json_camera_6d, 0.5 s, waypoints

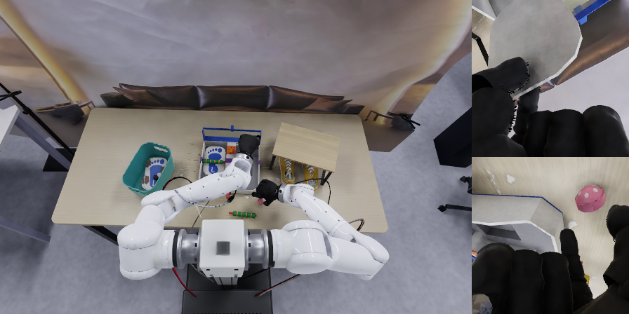R 122 195 1291, -17 60 79, 64 67 -37, 36, tips -47 -122 198, -26 -164 198, -42 -128 96, -29 -131 86, -8 -124 84. L 73 -56 1252, 28 7 96, 4 -100 6, 2, tips -2 150 191, -5 153 177, -28 134 93, -16 135 89, 2 128 78. Camera 1279, 1 -49 -87
{"right": {"position": [0.122, 0.195, 1.291], "rotation": [0.747, -0.442, 0.496, 0.643, 0.671, -0.371], "gripper": 0.036, "thumb": [-0.047, -0.122, 0.198], "index": [-0.026, -0.164, 0.198], "middle": [-0.042, -0.128, 0.096], "ring": [-0.029, -0.131, 0.086], "little": [-0.008, -0.124, 0.084]}, "left": {"position": [0.073, -0.056, 1.252], "rotation": [-0.959, -0.024, 0.283, 0.042, -0.997, 0.059], "gripper": 0.002, "thumb": [-0.002, 0.150, 0.191], "index": [-0.005, 0.153, 0.177], "middle": [-0.028, 0.134, 0.093], "ring": [-0.016, 0.135, 0.089], "little": [0.002, 0.128, 0.078]}}

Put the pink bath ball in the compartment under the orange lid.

{"right": {"position": [0.121, 0.214, 1.327], "rotation": [0.746, -0.443, 0.497, 0.644, 0.669, -0.371], "gripper": 0.039, "thumb": [-0.047, -0.122, 0.198], "index": [-0.026, -0.164, 0.198], "middle": [-0.042, -0.128, 0.096], "ring": [-0.029, -0.131, 0.086], "little": [-0.008, -0.124, 0.083]}, "left": {"position": [0.076, -0.038, 1.303], "rotation": [-0.964, -0.027, 0.264, 0.029, -1.000, 0.005], "gripper": 0.000, "thumb": [-0.003, 0.150, 0.191], "index": [-0.005, 0.153, 0.177], "middle": [-0.028, 0.134, 0.093], "ring": [-0.016, 0.135, 0.089], "little": [0.002, 0.128, 0.078]}}
